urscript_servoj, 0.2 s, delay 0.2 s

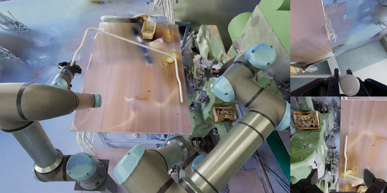R joints 44 -127 111 -96 -70 -42, 374 -337 462, 48 1 -88, 0 100 1, 88. L joints 92 -76 132 -214 -84 21, 597 457 287, 91 15 -39, 0 93 36, 18. Camera -167 2 1084, 56 0 -83, 3 -100 2
servoj([0.7637, -2.2167, 1.9439, -1.6679, -1.2169, -0.7258]) # right
rq_move(0) # right
servoj([1.6024, -1.3179, 2.3076, -3.7395, -1.4614, 0.3634]) # left
rq_move(203) # left

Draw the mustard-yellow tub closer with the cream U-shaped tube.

servoj([1.5663, -1.3462, 2.2615, -3.6696, -1.4187, 0.3731]) # left
rq_move(255) # left
